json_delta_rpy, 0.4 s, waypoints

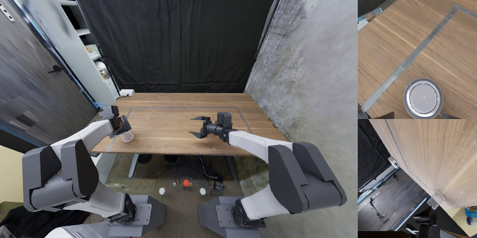R 389 -48 177, 51 76 -40, -70 10 -71, 74. L 385 400 104, 52 42 -74, 61 -80 -3, 74. Camera 4 15 642, 69 2 -73, 2 -100 -1

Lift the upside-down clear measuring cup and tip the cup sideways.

{"right": {"position": {"x": -0.1, "y": 0.0, "z": 0.1}}, "left": {"position": {"x": 4.7, "y": -3.7, "z": 10.0}, "rotation": {"roll": 0.0, "pitch": -1.5, "yaw": 0.5}}}
